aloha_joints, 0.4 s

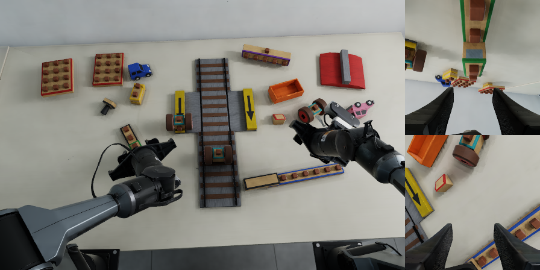R joints 10 82 -39 4 30 45, 293 -249 96, 41 8 -91, -54 -78 -31, 57. L joints -52 90 -42 56 58 62, 275 191 124, 63 36 -69, -49 87 1, 55. Camera -25 34 827, 43 -1 -90, -3 -100 0
[-0.916, 1.564, -0.738, 0.976, 1.005, 1.078, 0.55, 0.175, 1.425, -0.681, 0.063, 0.516, 0.782, 0.57]

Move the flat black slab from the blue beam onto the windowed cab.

[-0.916, 1.566, -0.735, 0.973, 0.999, 1.088, 0.56, 0.069, 1.448, -0.738, 0.222, 0.749, 0.850, 0.56]
